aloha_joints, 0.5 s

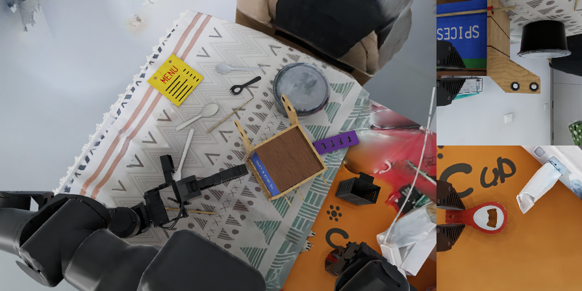R joints -100 -81 123 -151 148 -78 -34, 226 -318 40, -2 -1 -100, -99 14 2, 21. L joints 26 49 -44 -136 99 -22 -10, 305 26 152, 76 -65 0, 0 0 100, 14. Camera 164 18 1035, 19 11 -98, 49 -87 0
[0.461, 0.856, -0.760, -2.375, 1.735, -0.391, -0.179, 0.13, -1.753, -1.417, 2.150, -2.644, 2.588, -1.368, -0.585, 0.20]

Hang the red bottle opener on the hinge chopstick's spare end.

[0.461, 0.856, -0.760, -2.375, 1.735, -0.391, -0.179, 0.12, -1.852, -1.458, 2.169, -2.708, 2.660, -1.406, -0.711, 0.00]
